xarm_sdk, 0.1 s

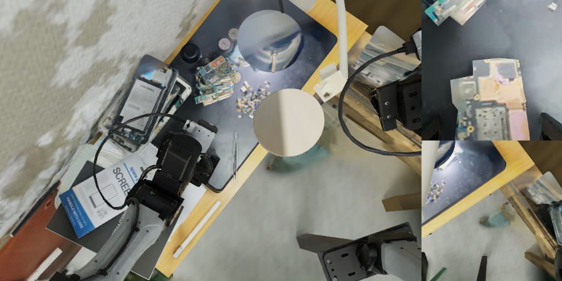R 277 -359 311, 48 -1 -87, 0 -100 1, 98. L 341 -26 32, 48 -42 -77, -71 -70 -6, 76. Camera 178 -8 960, 17 -6 -98, -31 -95 0
right.set_servo_cartesian([277.5, -358.6, 311.3, 179.3, -29.0, 0.4])
right.set_gripper_position(850)
left.set_servo_cartesian([341.2, -26.2, 32.2, -175.7, -39.5, -48.2])
left.set_gripper_position(656)

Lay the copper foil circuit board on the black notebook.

right.set_servo_cartesian([277.6, -358.5, 311.5, 179.3, -29.0, 0.4])
left.set_servo_cartesian([341.1, -30.0, 26.2, -175.9, -39.9, -47.7])
left.set_gripper_position(666)
